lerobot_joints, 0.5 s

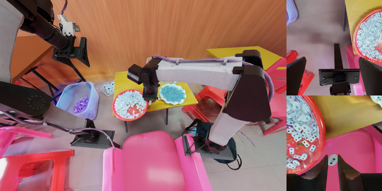R joints 61 107 88 -64 19 65, 200 -7 103, 34 -6 -94, -10 -99 2, 15. L joints 10 85 110 -88 5 9, 270 347 302, 46 -2 -89, -1 -100 1, 87. Camera -90 -5 549, 59 8 -81, 8 -100 -4
{"right_j1.pos": 60.7, "right_j2.pos": 106.5, "right_j3.pos": 88.1, "right_j4.pos": -64.3, "right_j5.pos": 19.1, "right_j6.pos": 65.0, "right_grip.pos": 17, "left_j1.pos": 10.0, "left_j2.pos": 84.8, "left_j3.pos": 109.8, "left_j4.pos": -88.1, "left_j5.pos": 5.3, "left_j6.pos": 8.9, "left_grip.pos": 100}

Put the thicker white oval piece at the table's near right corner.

{"right_j1.pos": 51.3, "right_j2.pos": 87.9, "right_j3.pos": 71.3, "right_j4.pos": -53.7, "right_j5.pos": 15.2, "right_j6.pos": 41.6, "right_grip.pos": 0, "left_j1.pos": 7.5, "left_j2.pos": 82.1, "left_j3.pos": 105.4, "left_j4.pos": -85.6, "left_j5.pos": 3.7, "left_j6.pos": 5.7, "left_grip.pos": 54}
